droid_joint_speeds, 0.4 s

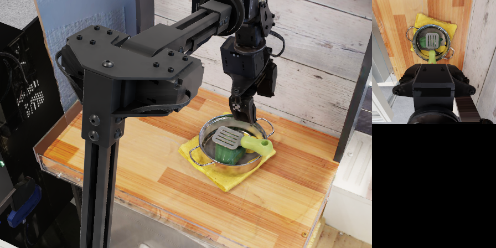R joints 1 18 4 -8 69 -84, 354 -17 123, 0 -17 -98, 100 -3 0, 50. Camera -162 -193 684, 58 32 -75, 48 -88 0

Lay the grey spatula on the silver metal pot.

done
